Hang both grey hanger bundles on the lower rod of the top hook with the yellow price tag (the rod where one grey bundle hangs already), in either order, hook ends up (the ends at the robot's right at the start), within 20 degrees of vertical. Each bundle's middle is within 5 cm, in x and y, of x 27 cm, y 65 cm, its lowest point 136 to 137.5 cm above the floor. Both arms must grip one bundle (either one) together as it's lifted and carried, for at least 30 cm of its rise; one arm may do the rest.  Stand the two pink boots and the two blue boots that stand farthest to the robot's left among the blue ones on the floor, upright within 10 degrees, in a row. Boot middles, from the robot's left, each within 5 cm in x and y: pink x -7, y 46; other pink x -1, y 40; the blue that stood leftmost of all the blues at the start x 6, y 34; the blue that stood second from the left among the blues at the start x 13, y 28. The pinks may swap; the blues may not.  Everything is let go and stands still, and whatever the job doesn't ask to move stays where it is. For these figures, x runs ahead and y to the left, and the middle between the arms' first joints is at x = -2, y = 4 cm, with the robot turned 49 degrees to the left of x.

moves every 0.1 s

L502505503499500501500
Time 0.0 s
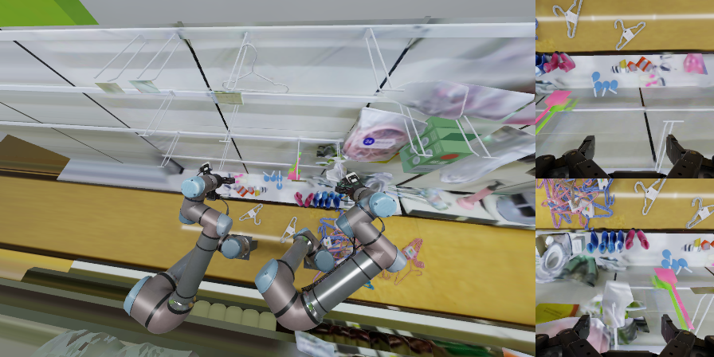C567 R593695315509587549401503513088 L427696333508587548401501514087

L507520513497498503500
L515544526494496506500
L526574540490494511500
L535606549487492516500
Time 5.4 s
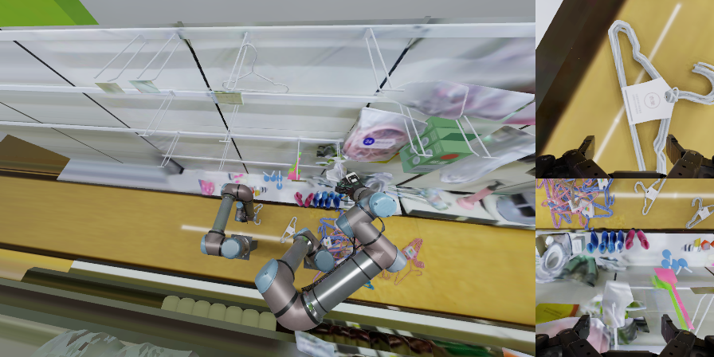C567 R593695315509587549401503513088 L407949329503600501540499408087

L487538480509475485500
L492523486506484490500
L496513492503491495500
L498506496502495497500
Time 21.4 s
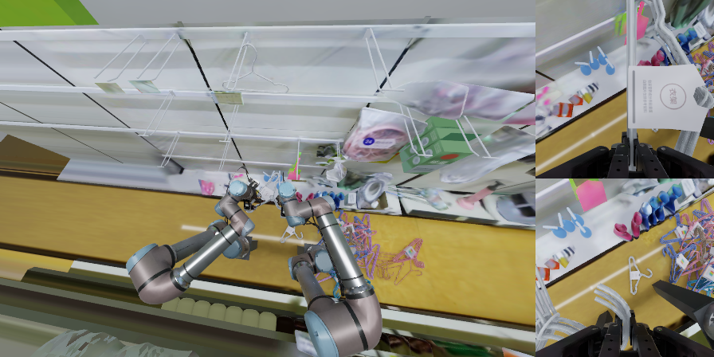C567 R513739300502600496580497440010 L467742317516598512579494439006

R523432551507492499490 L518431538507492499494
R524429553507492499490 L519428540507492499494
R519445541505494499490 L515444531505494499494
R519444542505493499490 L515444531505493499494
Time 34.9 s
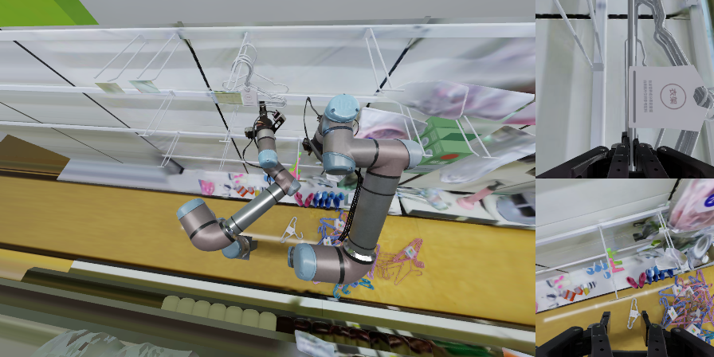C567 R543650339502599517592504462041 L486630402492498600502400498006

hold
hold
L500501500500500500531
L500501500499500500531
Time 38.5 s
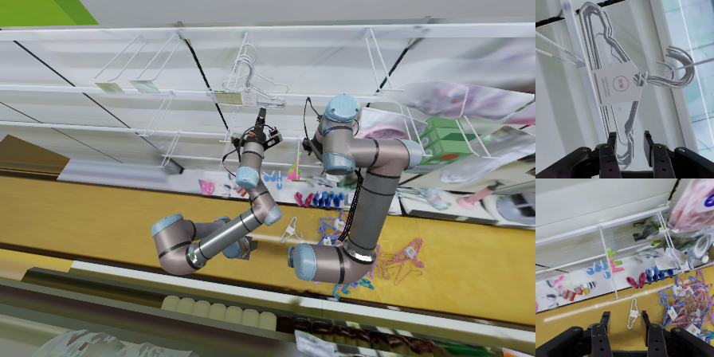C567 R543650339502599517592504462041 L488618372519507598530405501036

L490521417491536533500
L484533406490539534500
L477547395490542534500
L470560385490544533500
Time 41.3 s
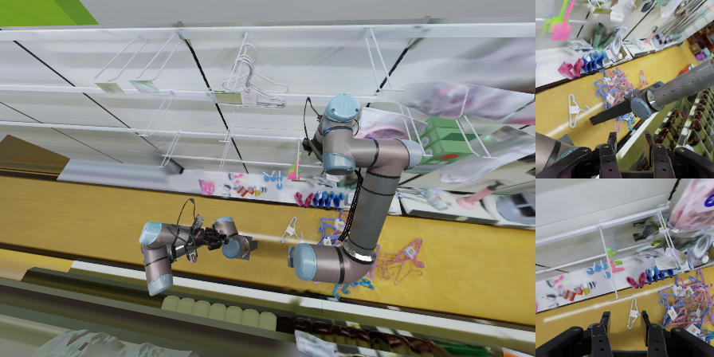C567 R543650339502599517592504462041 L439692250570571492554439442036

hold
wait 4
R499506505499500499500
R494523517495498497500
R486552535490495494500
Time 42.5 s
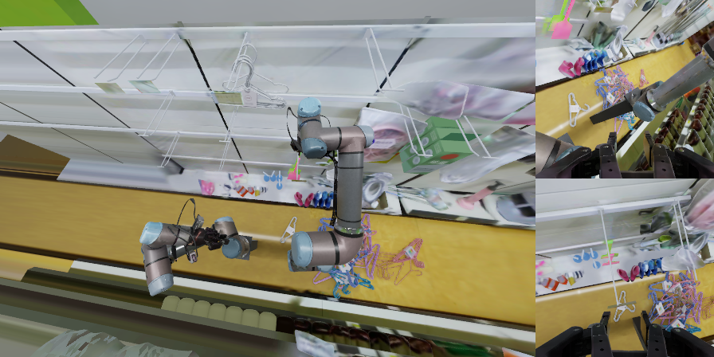C567 R535676355512599500595488470041 L439693250570571492555439442036

R456608540483489487500
R438644539479485481500
R451612527484488485500
R432653521479482479500
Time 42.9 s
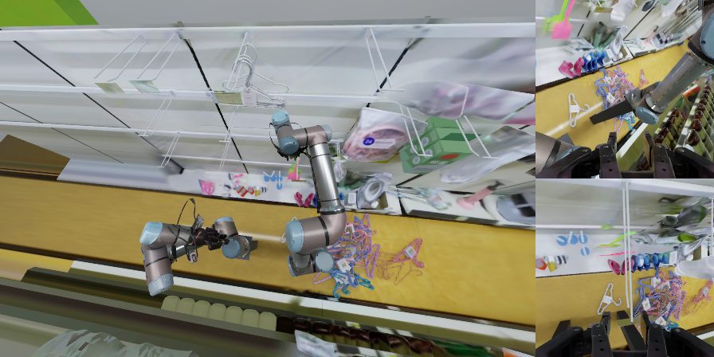C567 R522706364526596486595472484041 L439693250570571492555439442036

R446620513484486483500
R459591507488489487500
R444627497485484481500
R456600495489487485500
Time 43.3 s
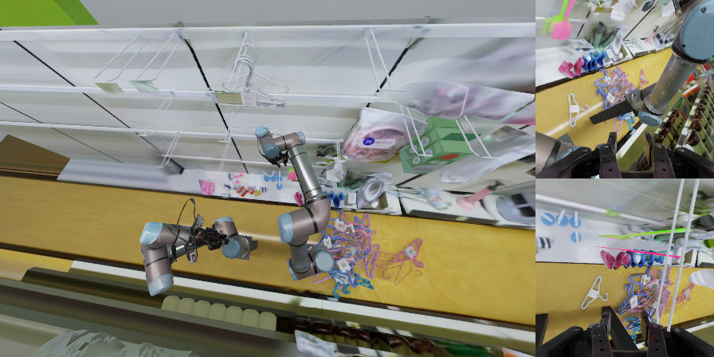C567 R510734367541589478591458499041 L439693250570571492555439442036

R437650480485479477500
R450620481488483482500
R463592483491487486500
R454623467489481480500
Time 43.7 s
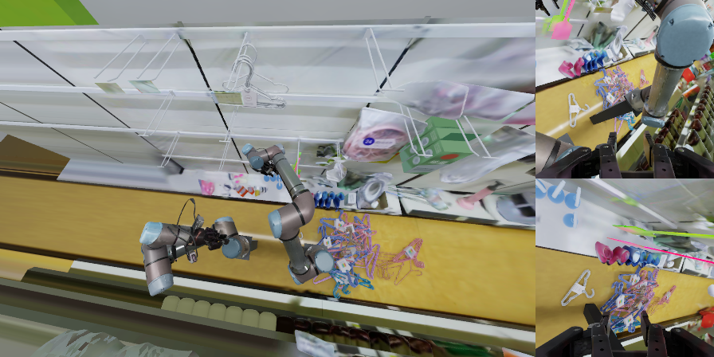C567 R497763363557579476582445516041 L439693250570571492555439442036

R465596472491485484500
R455638450488477477500
R466609458491481482500
R463637438489475477500
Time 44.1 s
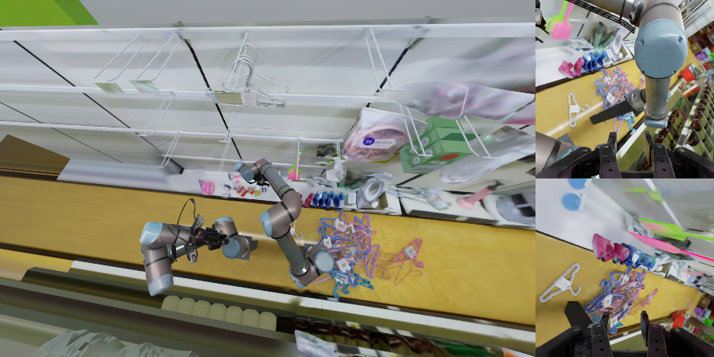C567 R489788355571568479570436532041 L439693250570571492555439442036

R474604450492481482500
R476623434491476478500
R484592448494482483500
R488603437494478481500
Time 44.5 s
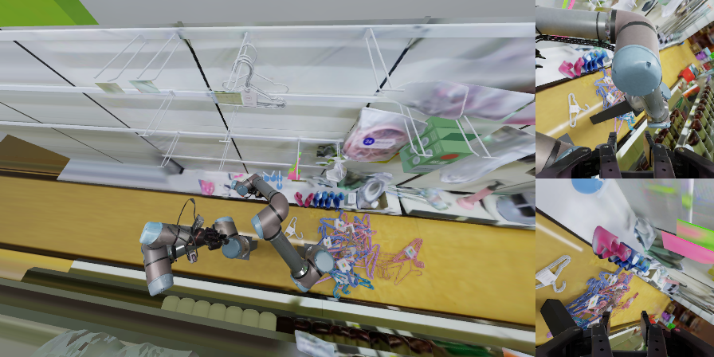C567 R482818340585552490550428549041 L439693250570571492555439442036

R493603432494476481500
R497598433494477481500
R500580443495480485500
R502554461497487489500
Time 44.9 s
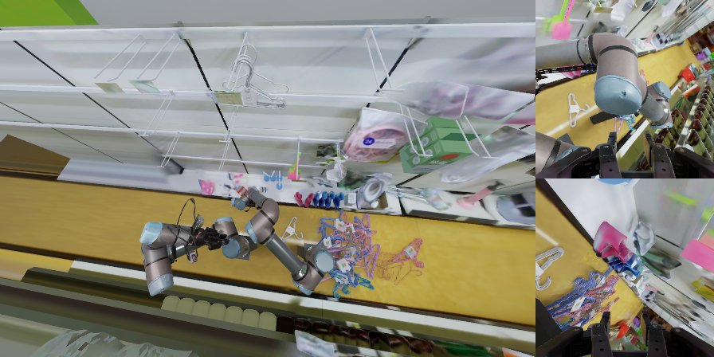C567 R481839326592540503531425559041 L439693250570571492555439442036

R502532476498492494500
R501517487499496497500
R501508494
R500504497
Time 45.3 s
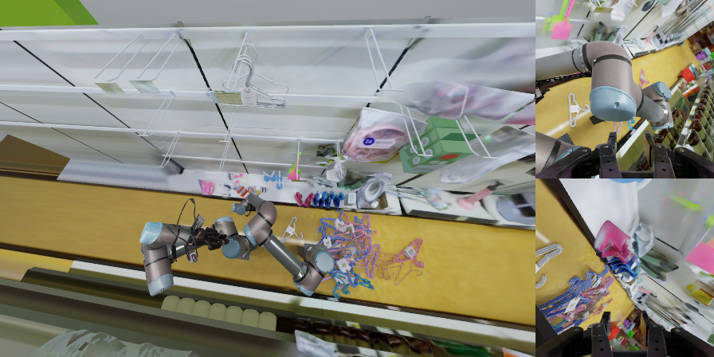C567 R481846320593535508523425562041 L439693250570571492555439442036

R500502499
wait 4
R501502500
R504508500500502501500
R509518499501504502500
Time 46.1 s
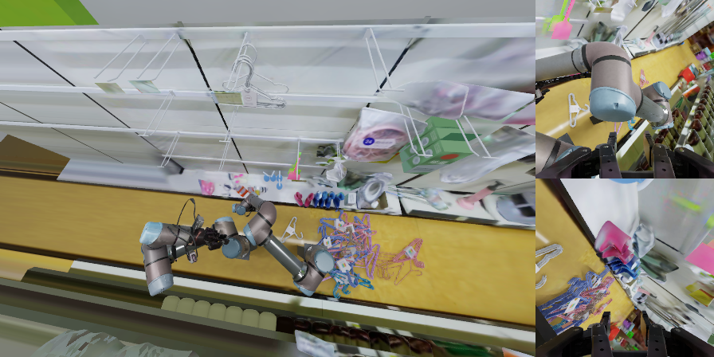C567 R481847320593535508523425562041 L439693250570571492555439442036

R515531498502507504500
R521545496502510506500
R527559494503513508500
R533571491504515510500
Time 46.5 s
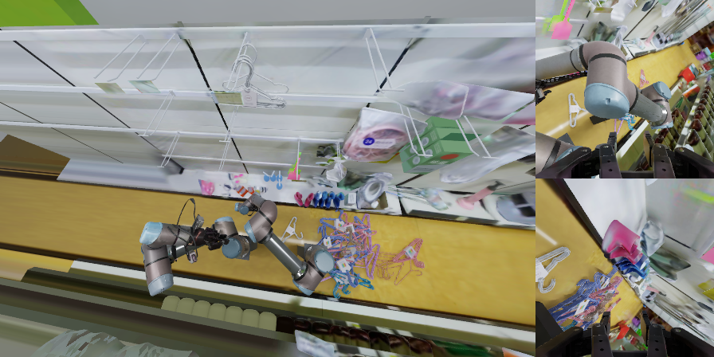C567 R486857319592539502531425559041 L439693250570571492555439442036

R538582489504518511500
R542591485505520513500
R545599482506522514500
R548605477506524516500
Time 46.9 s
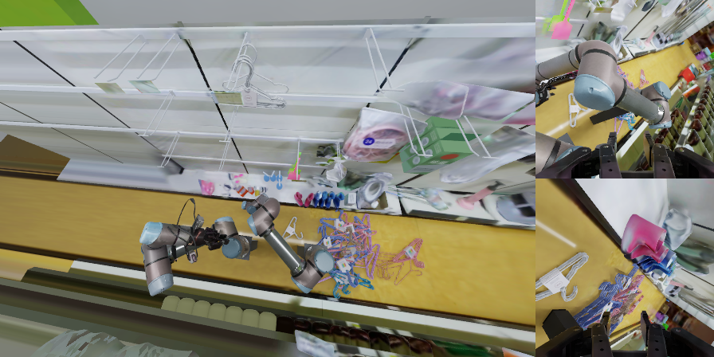C567 R495878316587549490547427550041 L439693250570571492555439442036

R549609473507525517500
R549611469508527518500
R548611465508527519500
R546609461509528520500
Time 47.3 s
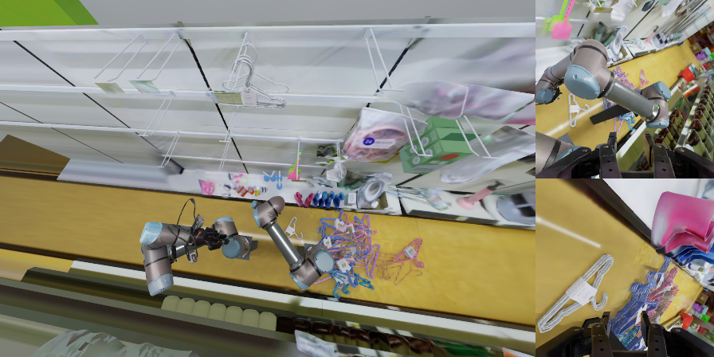C567 R507905309575562476566433533041 L439693250570571492555439442036

R544606458510528520500
R541601455510529521500
R537595453511528521500
R532587451511528521500
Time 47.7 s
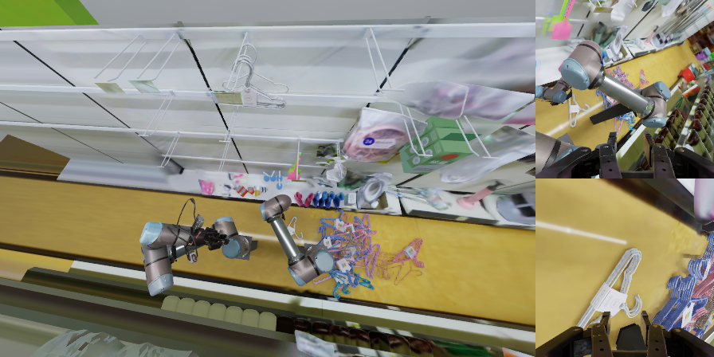C567 R518930299556576466582444511041 L439693250570571492555439442036

R527579450512527521500
R522570450512527521500
R517561451513526521500
R513551453513525520500
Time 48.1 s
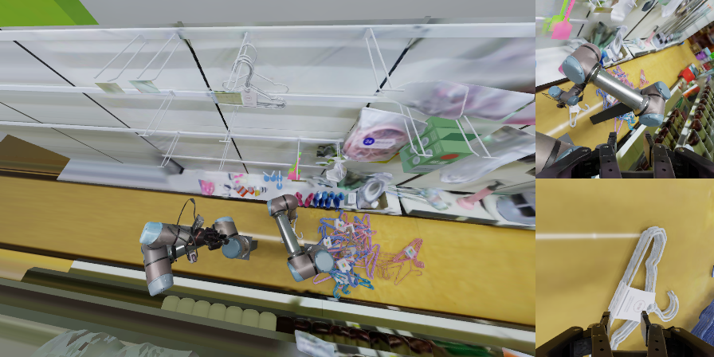C567 R524948287534587464590459486041 L439693250570571492555439442036

R509542455513523519500
R505533458513522518500
R501524461512520517500
R498517464512519516500
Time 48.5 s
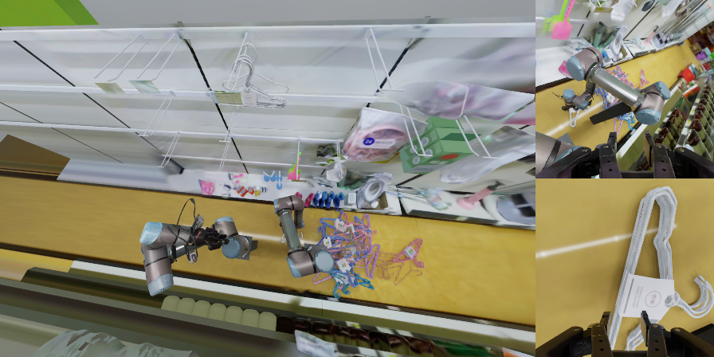C567 R526957276513594469591476466041 L439693250570571492555439442036

R496511468512517515500
R495505472511515514500
R494501476510513512500
R494498480509511511500
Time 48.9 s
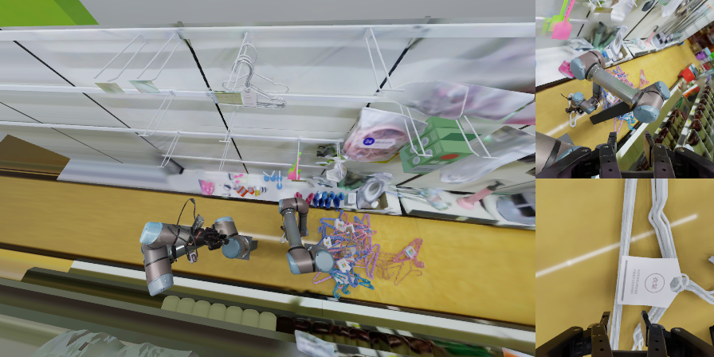C567 R525959269498597477588490453041 L439693250570571492555439442036

R494497484508509509500
R495497488506508507500
R496497491504506505500
R497498495503504503500
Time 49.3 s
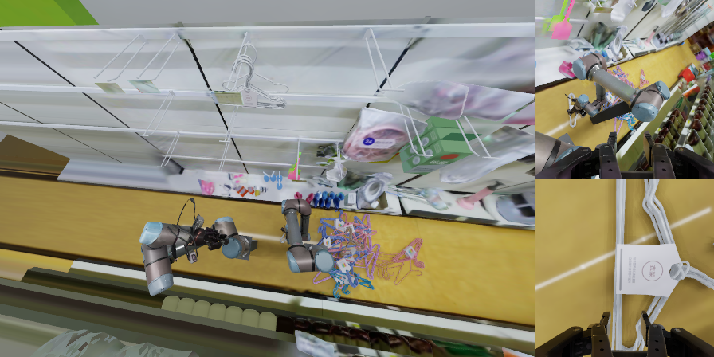C567 R523958266491598483585499447041 L439693250570571492555439442036

R498498497502502502500
hold
hold
hold
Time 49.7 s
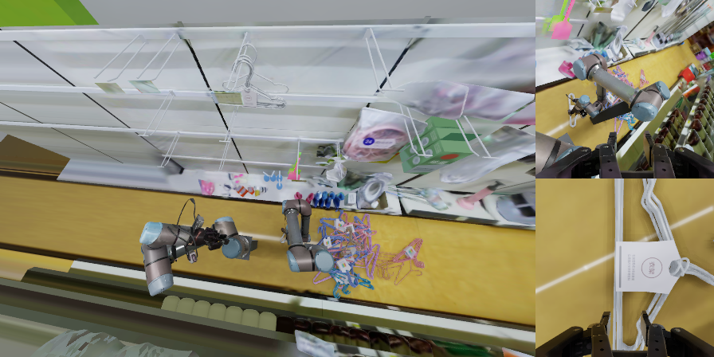C567 R523958265490598484584500446041 L439693250570571492555439442036

hold
hold
hold
R497505499499500500486
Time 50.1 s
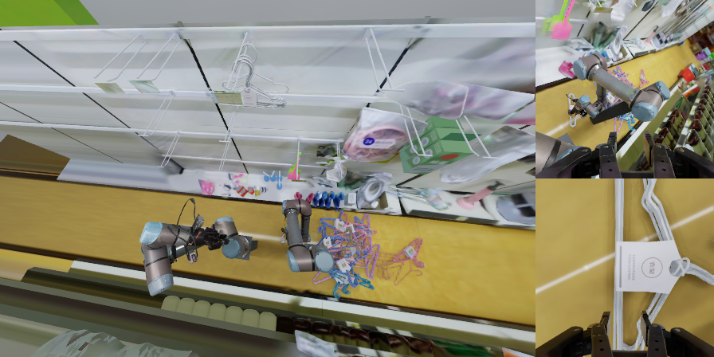C567 R523958265489598484584501446041 L439693250570571492555439442036

R493509498499500500486
R489514496499500500486
R487517495
R486519495500499499493
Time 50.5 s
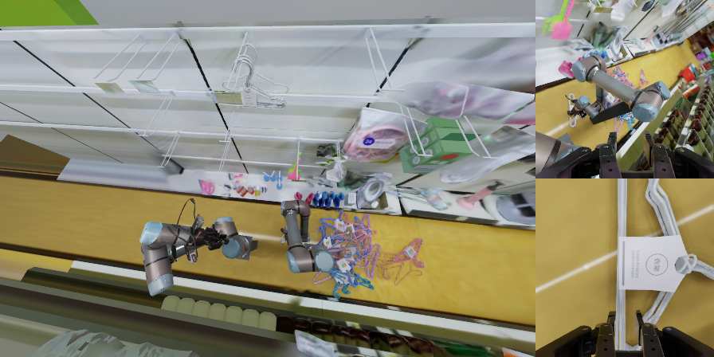C567 R521961264489598484584500446027 L439693250570571492555439442036

R489515496
R491516496
R494518497
R496520497
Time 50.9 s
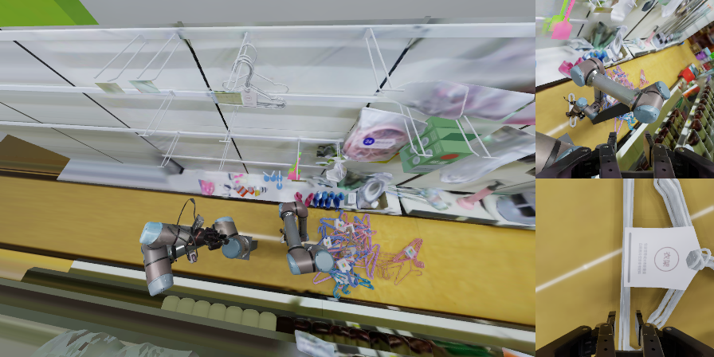C567 R519965263490598484584500446027 L439693250570571492555439442036

R497523496
R497524496
R498521497
R498515498
